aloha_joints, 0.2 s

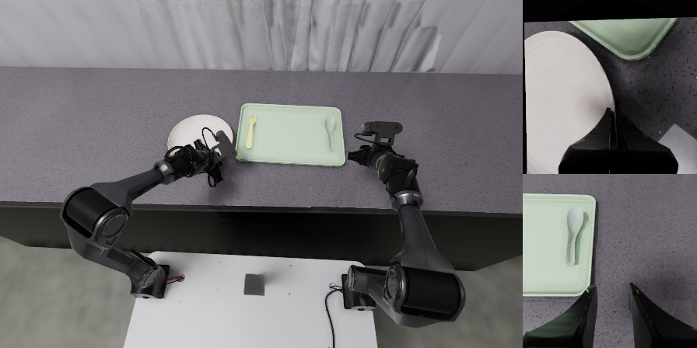R joints -7 69 -50 8 31 -9, 341 -317 126, 70 -3 -71, -3 -100 0, 31. L joints -29 90 -53 22 27 13, 351 144 25, 56 -9 -83, -72 -55 -42, 4. Camera -151 -37 800, 51 3 -86, 5 -100 -1
[-0.503, 1.562, -0.933, 0.387, 0.475, 0.219, 0.04, -0.114, 1.197, -0.865, 0.133, 0.540, -0.160, 0.31]

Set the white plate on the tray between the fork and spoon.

[-0.504, 1.554, -0.936, 0.373, 0.478, 0.220, 0.00, -0.114, 1.197, -0.865, 0.133, 0.540, -0.160, 0.32]
